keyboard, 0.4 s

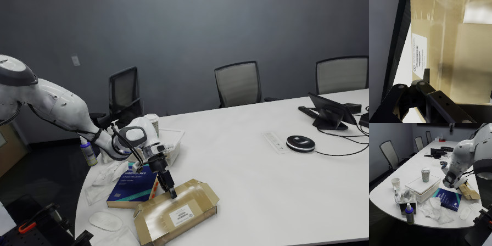R -112 581 514, 34 71 -61, -35 70 62, 70. Camera 644, -5 46 89, 99 11 0

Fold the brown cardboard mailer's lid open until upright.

> a2 r39 w2 k7 l4 x44
